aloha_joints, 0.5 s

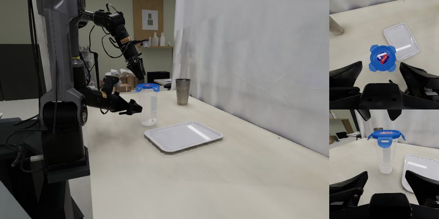R joints 74 99 -7 46 -66 -4, 207 -86 103, 80 46 -39, 50 -87 -1, 98. L joints -56 100 -84 18 58 -44, 278 -23 215, 41 -14 -90, -34 -94 -1, 99. Camera 48 -833 323, 36 88 -29, 93 -38 0
[-0.980, 1.750, -1.470, 0.307, 1.008, -0.762, 0.99, 1.286, 1.728, -0.114, 0.809, -1.155, -0.063, 0.99]

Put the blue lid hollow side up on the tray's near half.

[-0.964, 1.825, -1.451, 0.319, 0.901, -0.783, 1.00, 1.286, 1.728, -0.114, 0.809, -1.155, -0.063, 1.00]
